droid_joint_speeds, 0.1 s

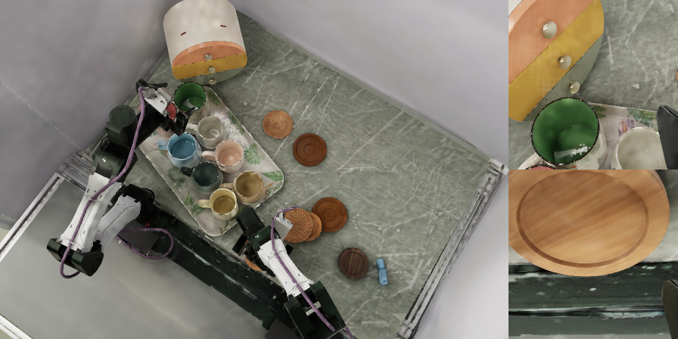R joints 66 92 52 -51 1 65, 71 -73 38, 1 -1 -100, 0 -100 1, 92. L joints 9 41 52 -21 13 10, 282 316 331, 98 -8 -16, -10 -99 -13, 92. Camera -21 -125 1439, 22 15 -96, 56 -83 0

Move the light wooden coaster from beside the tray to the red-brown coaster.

[0.03, 0.04, -0.18, 0.23, 0.00, 0.03, 0.00, 0.00, 0.00, 0.00, 0.00, 0.00, 0.00, 0.01]
